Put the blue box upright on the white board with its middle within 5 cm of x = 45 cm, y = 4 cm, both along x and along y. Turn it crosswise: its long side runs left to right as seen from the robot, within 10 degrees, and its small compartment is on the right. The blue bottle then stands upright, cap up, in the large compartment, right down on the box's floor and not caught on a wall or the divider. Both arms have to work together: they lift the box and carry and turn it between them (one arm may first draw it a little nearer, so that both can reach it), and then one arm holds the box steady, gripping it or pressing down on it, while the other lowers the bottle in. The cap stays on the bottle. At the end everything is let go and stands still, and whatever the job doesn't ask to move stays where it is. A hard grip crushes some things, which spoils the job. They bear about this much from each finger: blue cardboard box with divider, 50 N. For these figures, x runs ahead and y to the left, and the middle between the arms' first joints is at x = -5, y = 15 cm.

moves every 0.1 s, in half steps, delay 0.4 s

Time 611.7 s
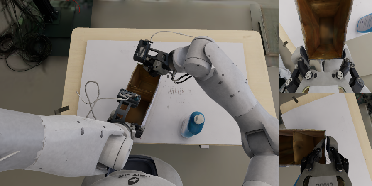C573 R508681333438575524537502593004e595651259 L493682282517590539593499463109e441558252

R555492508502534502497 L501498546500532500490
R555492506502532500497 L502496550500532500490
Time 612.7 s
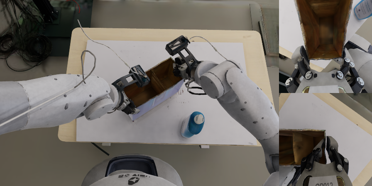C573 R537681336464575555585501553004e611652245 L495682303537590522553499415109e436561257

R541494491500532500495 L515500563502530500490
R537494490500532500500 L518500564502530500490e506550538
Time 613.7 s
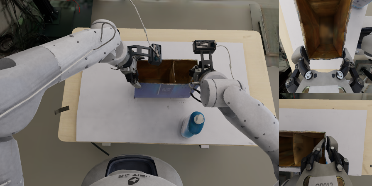C573 R558681334499574567600501501004e615651240 L505683327543590498500498400109e442582272

R498510500 L501508512
R498504500500500500521 L502502514504498500518
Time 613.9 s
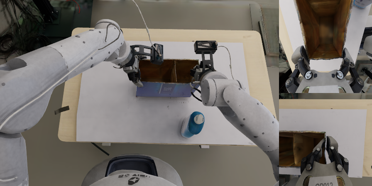C573 R560684335499574567600501500004e615652239 L506687328543590497499497400109e444586273

R498502500500500500521 L501502512504498500518
R500502500500500500517 L501502506504498500514
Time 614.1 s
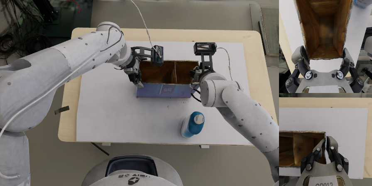C573 R560687335499574567600501500004e614654238 L507689328543590497499497400109e444587274

R502498502 L500502504
R502496502
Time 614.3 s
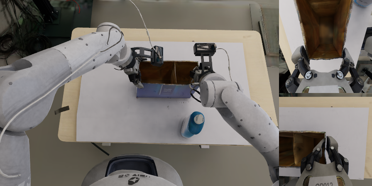C573 R560687335499574567600501500005e614655238 L507690329543590497500497400110e444588274

R502494504 L498500504
R502496504
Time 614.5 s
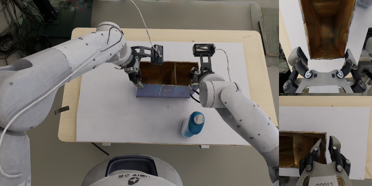C573 R559688335499575567600501500022e614656238 L507690329543590499500498400124e444588274

R502496502
hold
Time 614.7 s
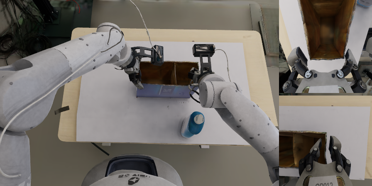C573 R559688335499575567600501500024e614656238 L507690329543590499500499400125e444588274

hold
hold
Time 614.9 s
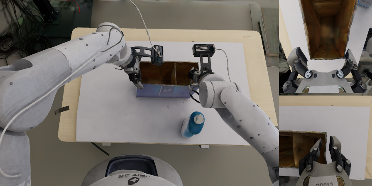C573 R559688335499575567600501500024e614656238 L507690330543590499500499400125e444588274

hold
hold
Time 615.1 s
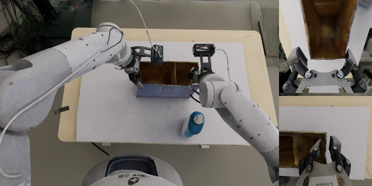C573 R559688335499574567600501500024e614655238 L507690330543590500501499400125e444588274

R500482484 L502504500500500480500
R500464468 L502506500499500460500
R498442452500490498500 L496510496497498454500
R497432442498480498500 L499508494497498454500
R497438440496460496512 L502506496499500454500
R497452440493446493512 L500508498499500454500
